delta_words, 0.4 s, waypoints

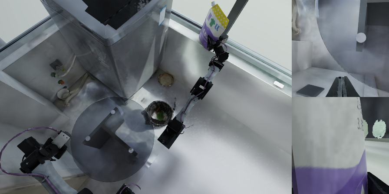R 460 802 808, -41 -34 85, 90 -1 44, 48. L -453 867 101, 2 88 48, 80 27 -54, 0. Camera 1116, 0 92 39, 100 0 0

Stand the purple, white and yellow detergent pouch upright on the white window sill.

R right 2 down 25 away 3 tipnear 1 ccw 1 close 38 L right 0 tipaway 0
